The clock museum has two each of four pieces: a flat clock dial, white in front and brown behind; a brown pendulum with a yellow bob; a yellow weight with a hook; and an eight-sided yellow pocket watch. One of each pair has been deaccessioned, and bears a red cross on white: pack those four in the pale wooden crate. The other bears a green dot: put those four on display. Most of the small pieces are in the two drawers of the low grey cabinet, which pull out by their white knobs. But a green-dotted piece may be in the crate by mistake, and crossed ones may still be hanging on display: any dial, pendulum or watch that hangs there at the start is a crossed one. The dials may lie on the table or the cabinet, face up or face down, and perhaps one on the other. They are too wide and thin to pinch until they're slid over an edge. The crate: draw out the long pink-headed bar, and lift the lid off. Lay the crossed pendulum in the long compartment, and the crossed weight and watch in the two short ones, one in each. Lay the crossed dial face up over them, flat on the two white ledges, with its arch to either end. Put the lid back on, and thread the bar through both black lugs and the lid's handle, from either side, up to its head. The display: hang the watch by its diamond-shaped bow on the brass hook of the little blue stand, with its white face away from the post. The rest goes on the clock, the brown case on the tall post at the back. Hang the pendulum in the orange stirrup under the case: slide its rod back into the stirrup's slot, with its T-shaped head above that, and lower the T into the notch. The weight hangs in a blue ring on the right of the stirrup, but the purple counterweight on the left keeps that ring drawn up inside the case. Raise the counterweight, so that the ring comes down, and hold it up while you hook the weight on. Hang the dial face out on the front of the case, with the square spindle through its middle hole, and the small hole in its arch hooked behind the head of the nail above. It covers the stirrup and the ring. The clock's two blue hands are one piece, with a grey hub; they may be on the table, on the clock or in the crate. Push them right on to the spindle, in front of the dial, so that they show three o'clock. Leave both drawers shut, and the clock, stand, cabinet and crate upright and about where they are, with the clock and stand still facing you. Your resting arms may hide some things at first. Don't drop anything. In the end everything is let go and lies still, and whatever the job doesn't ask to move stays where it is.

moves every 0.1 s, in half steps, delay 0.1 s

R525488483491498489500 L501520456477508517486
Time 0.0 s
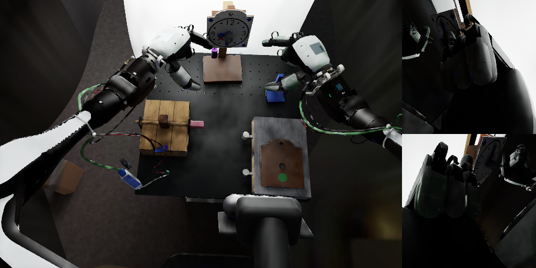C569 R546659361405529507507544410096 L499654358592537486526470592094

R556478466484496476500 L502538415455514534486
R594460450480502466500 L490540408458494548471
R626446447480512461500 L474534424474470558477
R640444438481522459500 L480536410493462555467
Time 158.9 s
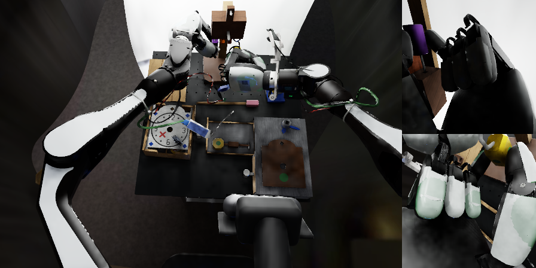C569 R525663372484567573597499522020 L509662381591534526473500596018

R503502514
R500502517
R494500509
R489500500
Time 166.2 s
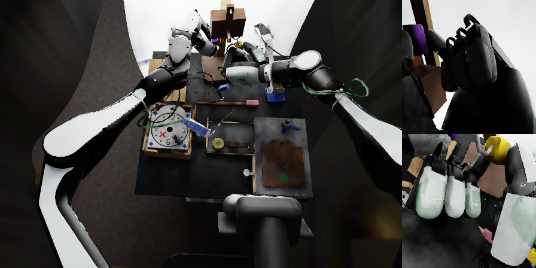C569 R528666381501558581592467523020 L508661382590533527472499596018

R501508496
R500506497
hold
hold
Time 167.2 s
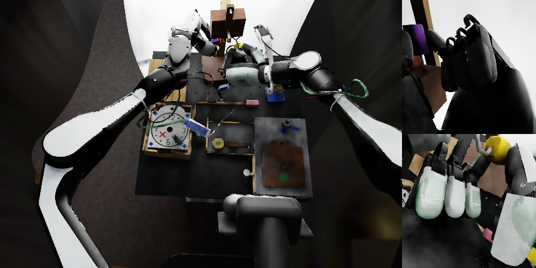C569 R528667381499560580592469524020 L508661382590533527472499596018

R494500514
R492500514
R490500510
R490500510
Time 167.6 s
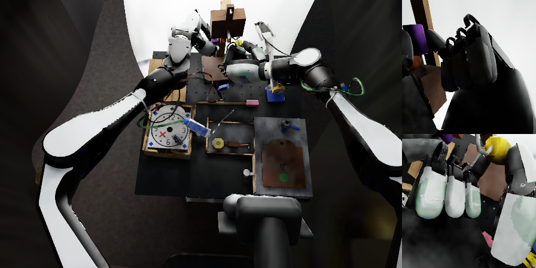C569 R528668384500560580592469523020 L508661382590533527472499596018

R492502511
R494502511
R494504509
R492502503
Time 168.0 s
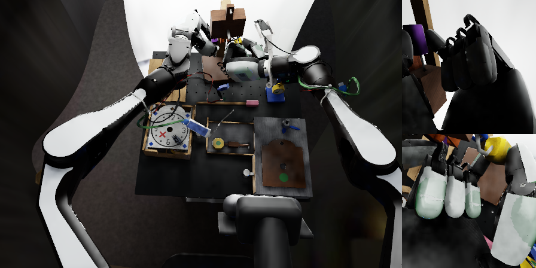C569 R528668386500560580592469523020 L508661382590533527472499596018

R493500501
R494500500
hold
hold
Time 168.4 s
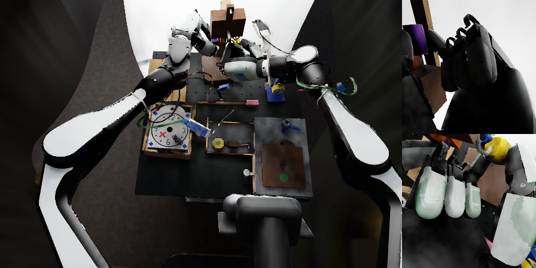C569 R527669386499560580592469524020 L508661382590533527472499596018

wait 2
R503502500
R503506500
R503508500
R500510500
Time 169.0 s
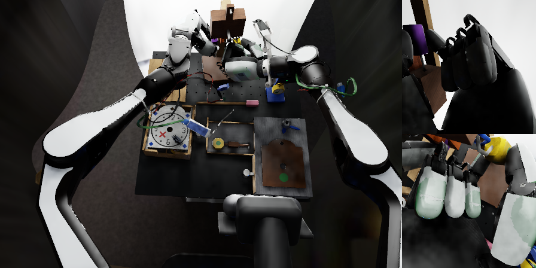C569 R527668386499559580592470524020 L508661382590533527472499596018

R499510499
R499508499
R499506499
hold
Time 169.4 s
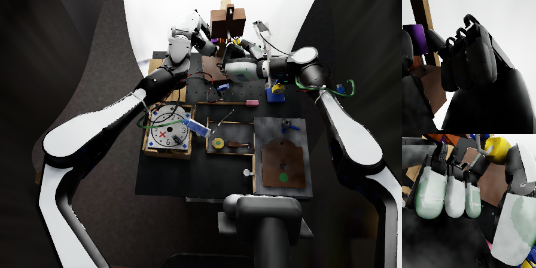C569 R527670386499560580592470524020 L508661382590533527472499596018

hold
hold
L500500500500500500520
L500500500500500500520
L500500500500500500516
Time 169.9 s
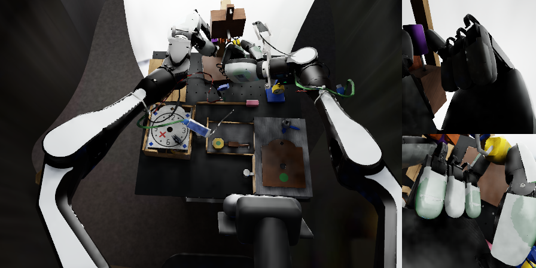C569 R527670386499560580592470524020 L508661382590533526472499596020

L496498504501498501509
L494498506501498501507
L496498504501498501506
L496498504500498500505
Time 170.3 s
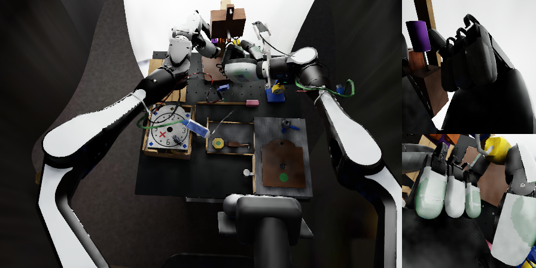C569 R527670386499560580592470524020 L509662381591533526473500596026

L497498503500498500505
L487494499500498500505
L476490496
L479492496
L473492496
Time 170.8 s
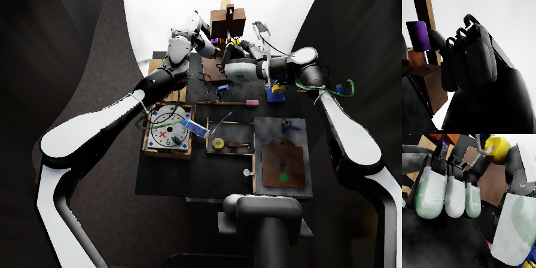C569 R527670386499560580592470524020 L508661381591533526473500596028

L473490496
L476490496
L479492496
L482490496
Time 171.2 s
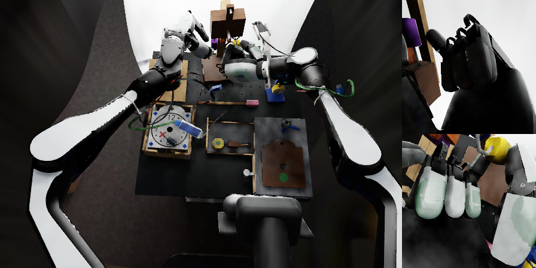C569 R527670386499560580592470524020 L503660380590534527472500596028

L484490496
L484490496
L487490499
L492492500
